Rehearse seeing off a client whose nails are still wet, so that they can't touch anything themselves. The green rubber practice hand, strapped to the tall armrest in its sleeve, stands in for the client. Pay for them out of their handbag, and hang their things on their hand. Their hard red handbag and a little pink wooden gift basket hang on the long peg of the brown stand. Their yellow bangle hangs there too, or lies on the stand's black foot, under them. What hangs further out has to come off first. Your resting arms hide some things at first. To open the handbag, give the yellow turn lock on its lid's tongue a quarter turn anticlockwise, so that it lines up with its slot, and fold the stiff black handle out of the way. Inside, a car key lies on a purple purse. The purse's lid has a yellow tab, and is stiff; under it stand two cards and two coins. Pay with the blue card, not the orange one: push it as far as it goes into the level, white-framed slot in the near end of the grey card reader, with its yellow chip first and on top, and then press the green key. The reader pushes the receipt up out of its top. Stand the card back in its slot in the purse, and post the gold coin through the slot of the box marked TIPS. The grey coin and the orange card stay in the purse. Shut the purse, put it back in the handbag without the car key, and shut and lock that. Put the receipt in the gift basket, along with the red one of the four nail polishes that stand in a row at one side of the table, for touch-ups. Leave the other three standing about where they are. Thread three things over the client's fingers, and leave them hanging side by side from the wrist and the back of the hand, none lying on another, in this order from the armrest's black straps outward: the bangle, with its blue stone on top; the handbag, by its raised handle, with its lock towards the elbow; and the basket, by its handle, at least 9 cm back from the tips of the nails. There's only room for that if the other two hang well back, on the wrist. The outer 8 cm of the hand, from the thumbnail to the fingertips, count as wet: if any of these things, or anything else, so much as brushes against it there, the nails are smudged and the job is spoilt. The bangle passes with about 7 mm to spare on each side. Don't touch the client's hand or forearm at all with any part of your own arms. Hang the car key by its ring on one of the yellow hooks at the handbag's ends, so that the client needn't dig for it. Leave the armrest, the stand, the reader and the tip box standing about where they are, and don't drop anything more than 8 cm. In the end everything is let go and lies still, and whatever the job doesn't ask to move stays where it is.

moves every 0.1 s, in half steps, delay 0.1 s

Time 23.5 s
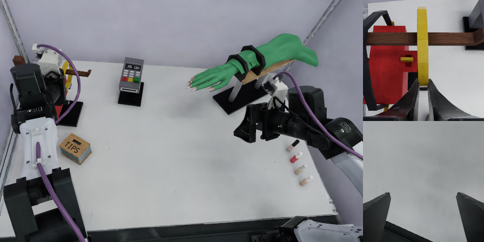C553 R580652359456567560587517546088 L446660388499536593600499501012

L588456494
L566460495506498502490
L564470493506496500490
L562482491504492500490
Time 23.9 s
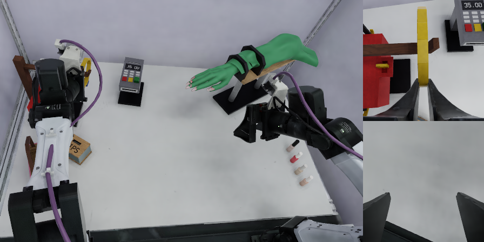C553 R580652359456567560587517546088 L460656389503536593600499497012

L548490490502492500490
L556494489502494498490
L548492490502492498490
L545490484505490488490
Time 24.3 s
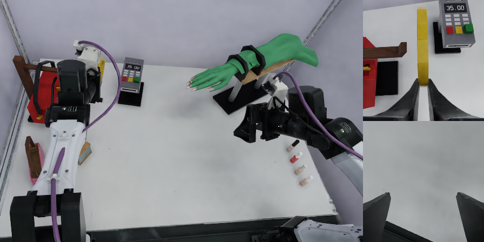C553 R580652359456567560587517546088 L469655389503536593600500497012

L547484480509492478490
L543478474514492463490
L539466476520492455490
L545460478523492447490
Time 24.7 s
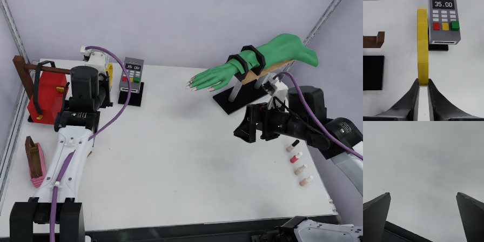C553 R580652359456567560587517546088 L477657385504535594599487500012

L551454479525494445490
R484494505499502512492 L555452479525496443490
R469490512497502524492 L555450481527498441490
R449482519496502538485 L555450481527498441490
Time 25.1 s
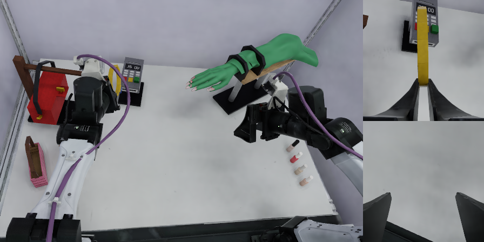C553 R579652359454566560587519545081 L484654381509527596593463502012

R433478525496504548490 L555450479527498441490
R423474530497504556487 L555448479527498441490
R417470530497504560493 L551446479527496441490
R415464532497504562488 L547444480527494439490
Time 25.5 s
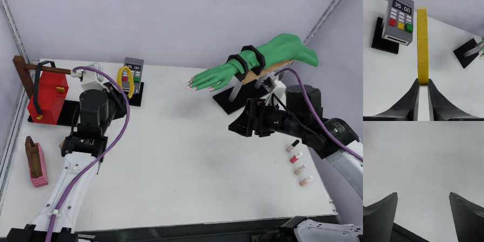C553 R571651362443557559582539542065 L493651378515518597580440499012

R415456532497504564492 L545446480527492439490
R416452534499504566488 L543446478527492439490
R415452530499504566492 L541446478527492439490
R413450528499502566488 L535444476527490439490
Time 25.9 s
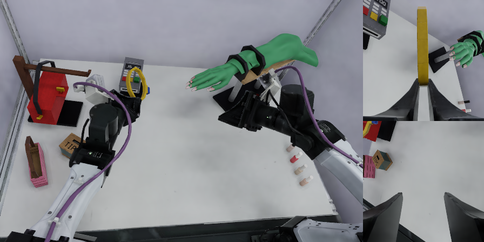C553 R562649367433543561571560536051 L501649375517508598561421496012

R411446526501502566492 L535442476529490438490
R411442526501502566488 L533442476529490437490
R415440524501502566492 L531442474529490437490
R419438524501504568491 L527442477527490437490
